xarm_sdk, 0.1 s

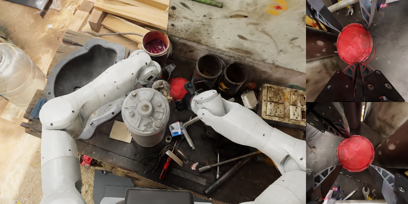R 453 -99 54, 43 25 -87, 51 -86 0, 71. L 526 -24 60, 17 -39 -91, -53 74 -41, 0. Camera 94 14 1060, 32 2 -95, 6 -100 0
right.set_servo_cartesian([452.9, -99.4, 54.1, 179.9, -29.7, 30.8])
right.set_gripper_position(759)
left.set_servo_cartesian([526.1, -23.5, 59.6, -155.4, -4.6, -146.3])
left.set_gripper_position(0)

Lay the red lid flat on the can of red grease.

right.set_servo_cartesian([454.9, -97.6, 59.2, 179.9, -30.4, 30.9])
right.set_gripper_position(747)
left.set_servo_cartesian([523.0, -28.2, 61.6, -155.0, -5.2, -146.8])
